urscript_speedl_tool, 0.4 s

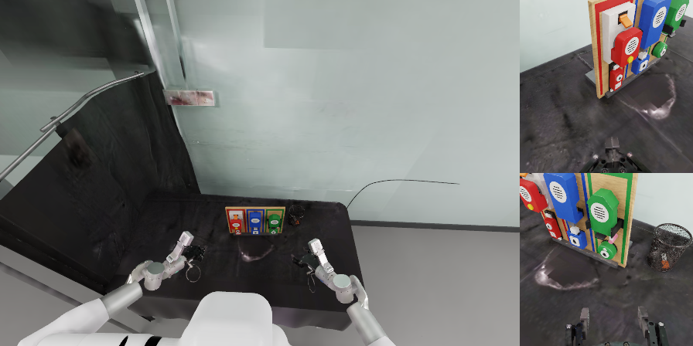R 189 1031 457, -46 50 74, 85 0 53, 61. L -243 1032 483, 54 50 68, 79 -1 -62, 0. Camera 1186, 1 74 68, 100 -1 0

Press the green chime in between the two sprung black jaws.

speedl(in_tool([0.000, 0.000, 0.000, 0.00, 0.00, 0.00]), a=5) # right
rq_move(35) # right
speedl(in_tool([-0.012, -0.006, -0.008, 0.00, 0.00, 0.00]), a=5) # left
rq_move(255) # left
